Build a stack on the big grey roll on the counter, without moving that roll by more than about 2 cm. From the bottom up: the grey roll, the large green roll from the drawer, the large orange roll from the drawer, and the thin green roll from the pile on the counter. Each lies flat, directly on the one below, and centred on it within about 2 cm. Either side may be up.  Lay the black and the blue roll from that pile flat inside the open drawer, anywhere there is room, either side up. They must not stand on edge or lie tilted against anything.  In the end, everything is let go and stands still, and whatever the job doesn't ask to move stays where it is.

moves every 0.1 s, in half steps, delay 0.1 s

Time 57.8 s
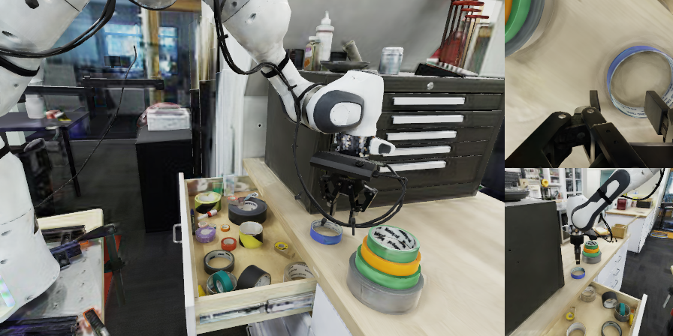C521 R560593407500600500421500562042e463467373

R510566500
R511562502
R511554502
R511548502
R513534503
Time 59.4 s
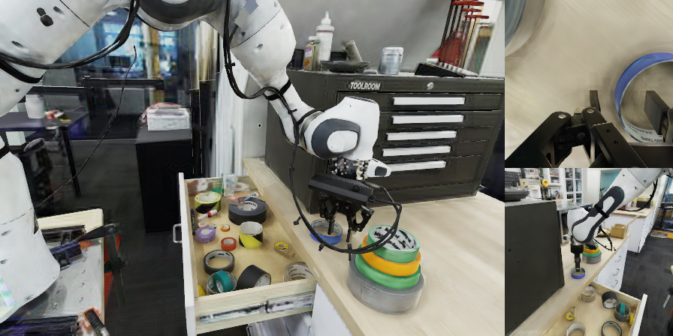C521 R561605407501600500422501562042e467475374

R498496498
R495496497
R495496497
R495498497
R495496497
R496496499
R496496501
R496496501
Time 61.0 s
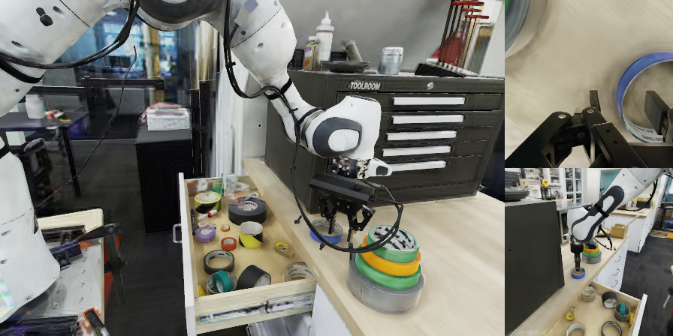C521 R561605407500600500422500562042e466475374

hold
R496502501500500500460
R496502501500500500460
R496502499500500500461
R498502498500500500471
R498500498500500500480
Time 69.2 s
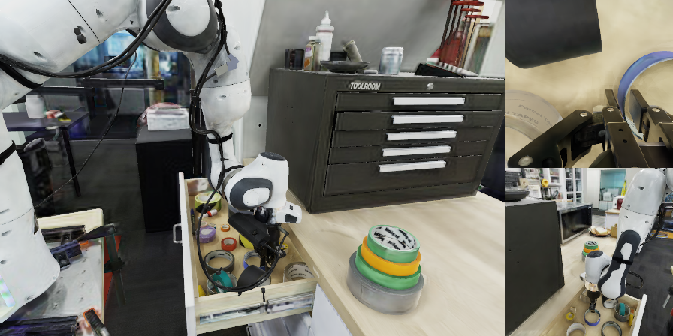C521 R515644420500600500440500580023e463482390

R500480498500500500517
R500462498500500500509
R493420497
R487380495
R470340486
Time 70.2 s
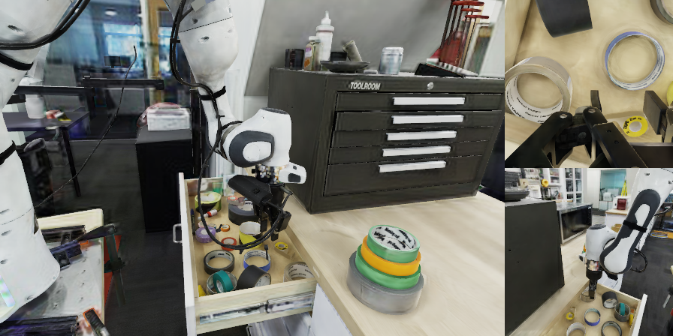C521 R514609420501600502440499580040e450458382

R439386474495500503500
R448412477495500503500
R458444478495500503500
R469466480494502501500
R475482481494502501500
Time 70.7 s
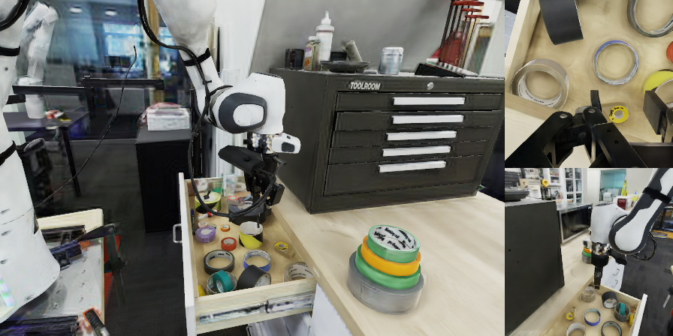C521 R509594419501600502439499580040e439446377

R478488482494502501500
R480488484
R482486485
R485486489
R490488492
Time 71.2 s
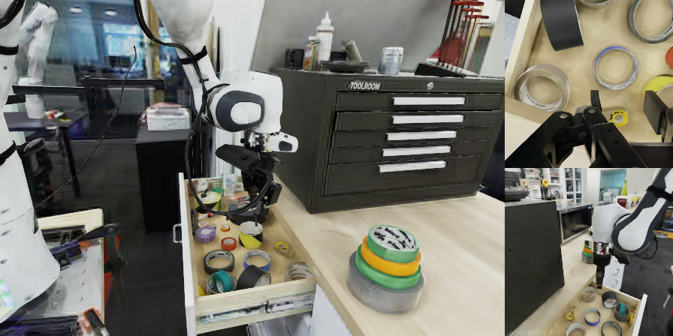C521 R507594418500600500440500580040e438445376

R495492495
R499496496
hold
hold
R502504502
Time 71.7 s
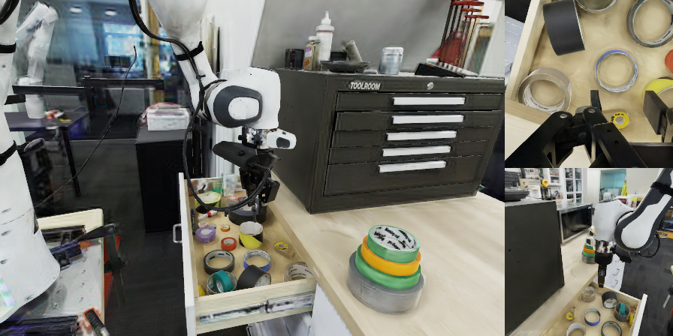C521 R506592417500600500440500580040e436444375

R502504502
R502504502
R502504502
R502504502
R502504502
R502504502
R502504502
R502504502
R502504502
R503502503
R503500503
R503500503
R505500503
R505500503
R503500503
R503500503
hold
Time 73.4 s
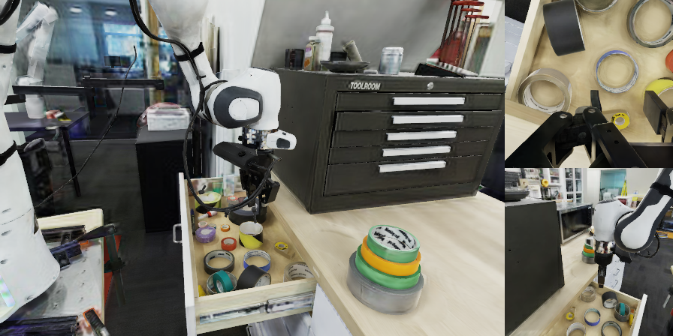C521 R506592417500600500440500580040e436444376

hold
hold
hold
hold
hold
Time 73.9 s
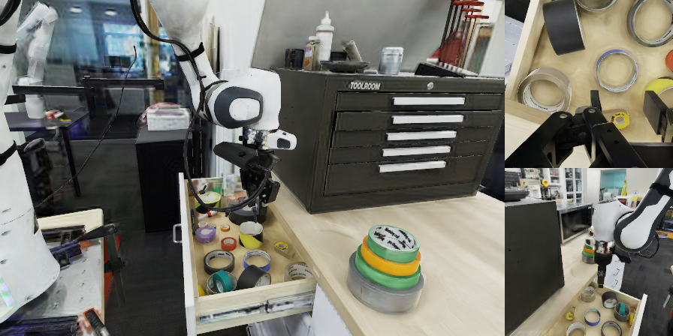C521 R506593417500600500440500580040e436444376

hold
hold
hold
hold
hold
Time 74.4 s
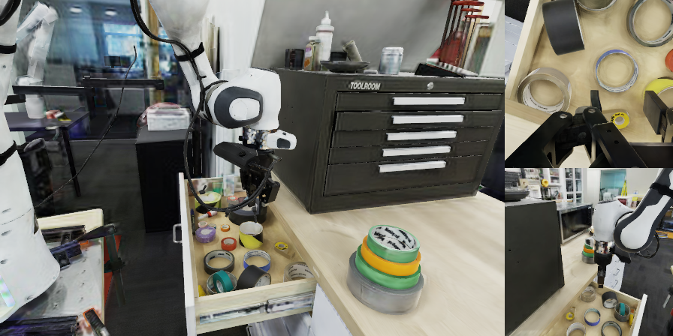C521 R506593417500600500440500580040e436444376

done
